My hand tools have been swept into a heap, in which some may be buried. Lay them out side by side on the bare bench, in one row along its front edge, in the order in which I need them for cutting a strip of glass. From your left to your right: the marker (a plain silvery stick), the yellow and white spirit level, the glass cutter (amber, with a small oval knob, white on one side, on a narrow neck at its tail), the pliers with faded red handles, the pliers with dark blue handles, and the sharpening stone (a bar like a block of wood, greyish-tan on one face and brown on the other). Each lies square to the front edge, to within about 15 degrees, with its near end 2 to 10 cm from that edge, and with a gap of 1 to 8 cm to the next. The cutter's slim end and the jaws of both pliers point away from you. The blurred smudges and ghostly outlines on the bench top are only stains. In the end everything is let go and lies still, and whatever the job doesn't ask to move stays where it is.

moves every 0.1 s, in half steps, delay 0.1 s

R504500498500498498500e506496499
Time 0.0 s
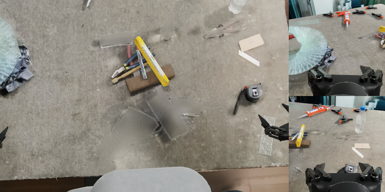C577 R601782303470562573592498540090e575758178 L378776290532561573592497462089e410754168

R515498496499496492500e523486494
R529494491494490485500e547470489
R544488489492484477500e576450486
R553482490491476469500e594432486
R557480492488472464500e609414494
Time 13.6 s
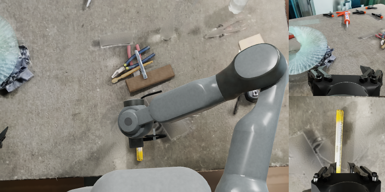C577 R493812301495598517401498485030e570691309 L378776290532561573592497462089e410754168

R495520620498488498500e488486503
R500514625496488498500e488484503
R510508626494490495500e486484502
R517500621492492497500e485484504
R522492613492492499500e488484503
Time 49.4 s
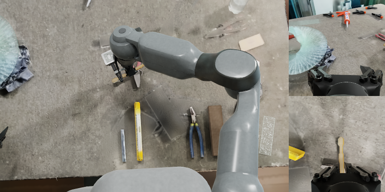C577 R485821344499600502455498589015e560709309 L378776290532561573592497462089e410754168

R502496500
hold
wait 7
R498496498502494500490e504494500
R499492492506480501490e508480503
R498488480512460499490e512460503
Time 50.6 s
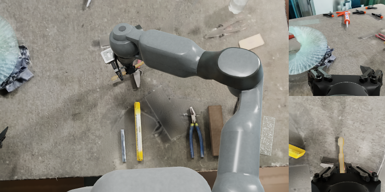C577 R485819344498600503452497588015e562705310 L378776290532561573592497462089e410754168

R504486460514442498490e516442504
R512486431510430497490e520428502
R529488403506424497490e522416498
R550492373498424498490e525410495
R571494347488426497490e527410489
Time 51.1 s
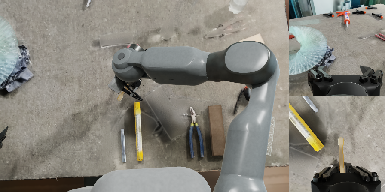C577 R488816328494599509412491547015e566690310 L378776290532561573592497462089e410754168

R589494335483434494490e526416485
R593488333478444496490e522424484
R590482345476456497490e520434482
R576480378480470498490e516450484
R547486425488482499490e509470491
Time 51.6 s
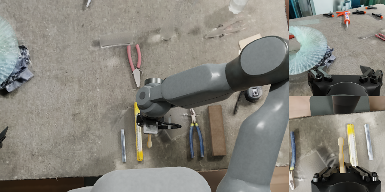C577 R510814285497599486400496497015e571672307 L378776290532561573592497462089e410754168

R519494472496492500490e502488496
R502498496
hold
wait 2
R498530500
R498560500
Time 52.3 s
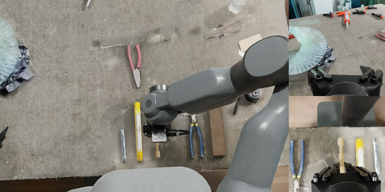C577 R512813282497599485400496493015e572669306 L378776290532561573592497462089e410754168

R503558494
R503558492
R500568496
R503558492
R503534492
